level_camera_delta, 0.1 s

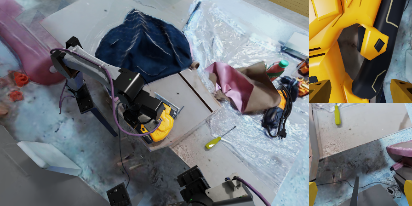R 135 460 -33, 42 88 21, 47 -1 -88, 93. L -57 615 240, 7 100 1, -68 5 -73, 61. Camera 776, 0 89 45, 100 0 0

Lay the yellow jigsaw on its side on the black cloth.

L491503490501506508499
